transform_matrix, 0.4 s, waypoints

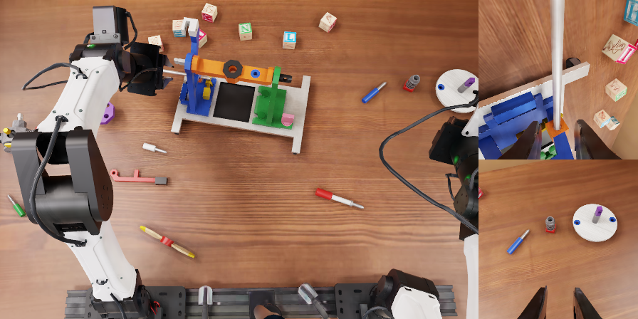R 297 -343 235, 75 -23 -62, -29 -96 0, 19. L 489 194 98, 41 -40 -82, 85 -17 50, 25. Camera 37 35 886, 30 0 -95, -1 -100 -1
right matrix: 0.593 -0.295 0.749 0.297 -0.182 -0.956 -0.232 -0.343 0.784 0.001 -0.621 0.235; gripper: 0.019
left matrix: 0.343 0.847 0.406 0.489 0.899 -0.171 -0.403 0.194 -0.272 0.503 -0.820 0.098; gripper: 0.025

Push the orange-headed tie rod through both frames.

right matrix: 0.589 -0.284 0.757 0.302 -0.169 -0.959 -0.228 -0.336 0.790 0.007 -0.613 0.237; gripper: 0.017
left matrix: 0.372 0.839 0.397 0.486 0.885 -0.191 -0.425 0.203 -0.281 0.509 -0.813 0.103; gripper: 0.026
